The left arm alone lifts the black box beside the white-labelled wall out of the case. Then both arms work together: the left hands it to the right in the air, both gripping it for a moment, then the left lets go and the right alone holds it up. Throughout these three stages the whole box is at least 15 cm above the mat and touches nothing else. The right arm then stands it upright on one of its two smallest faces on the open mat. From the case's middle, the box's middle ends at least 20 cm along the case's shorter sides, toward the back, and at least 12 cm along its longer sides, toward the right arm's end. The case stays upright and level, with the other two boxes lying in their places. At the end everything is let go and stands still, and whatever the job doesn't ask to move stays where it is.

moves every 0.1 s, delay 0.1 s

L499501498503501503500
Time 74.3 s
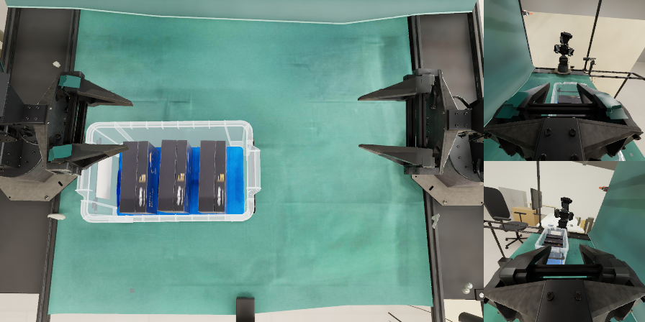C579 R544626289400500500500484599065 L458629288600500499499495400064

L498502497505501506500
L496503494511504512500
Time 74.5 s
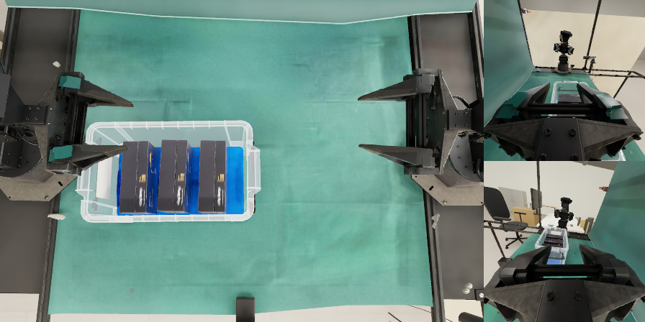C579 R544626289400500500500484599065 L457630288600503498499497400064

L495501491515506516500
L494501489519508519500
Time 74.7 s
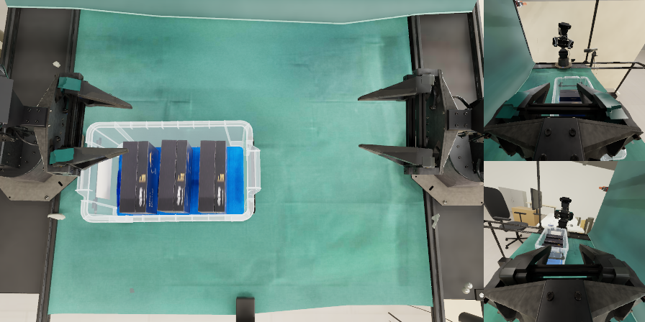C579 R544626289400500500500484599065 L456632287599512497497504400064

L493501489520509519500
L493502489520511519500
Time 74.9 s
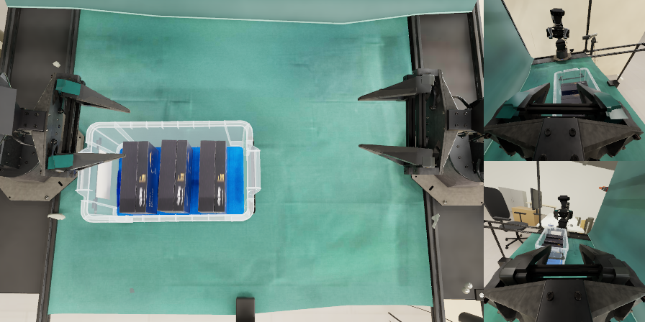C579 R544626289400500500500484599065 L455633286597525495491515402064

L494503489520512520500
L495505490518512520500
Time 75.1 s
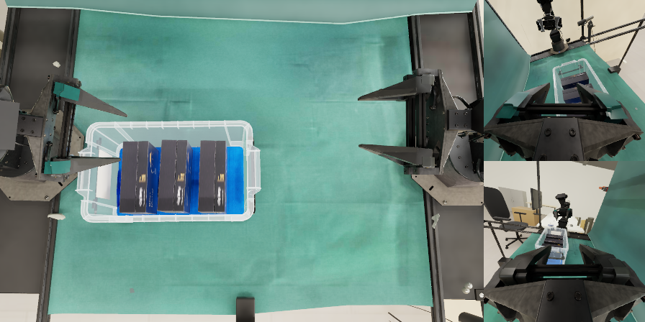C579 R544626289400500500500484599065 L454634284594534493484524404064

L496506490518513520500
L496506491517514520500
